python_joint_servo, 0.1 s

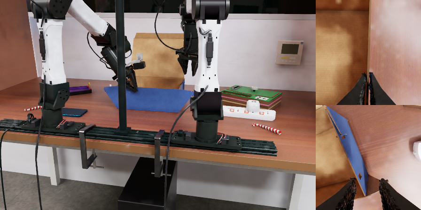R joints 16 98 85 -68 2 35, 338 -162 156, 16 1 -99, -33 -94 -7, 30. L joints -22 93 57 -39 32 64, 270 48 90, 2 -58 -82, -100 -1 -1, 3. Camera -749 -257 367, 93 19 -31, 20 -98 1
right.servo_j([0.272, 1.715, 1.485, -1.180, 0.035, 0.605])
right.gripper.move(0.030)
left.servo_j([-0.384, 1.617, 0.996, -0.683, 0.562, 1.113])
left.gripper.move(0.003)

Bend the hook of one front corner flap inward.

right.servo_j([0.182, 1.782, 1.577, -1.297, -0.074, 0.739])
left.servo_j([-0.387, 1.627, 0.992, -0.698, 0.559, 1.109])
left.gripper.move(0.000)
